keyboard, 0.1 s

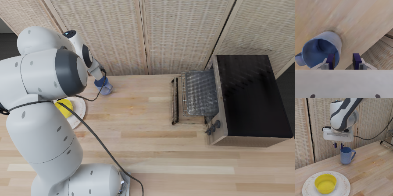R -365 802 580, 3 100 -1, -67 3 74, 34. Camera 927, -6 89 46, 100 7 0

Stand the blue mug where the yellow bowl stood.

> d2 f2 w1
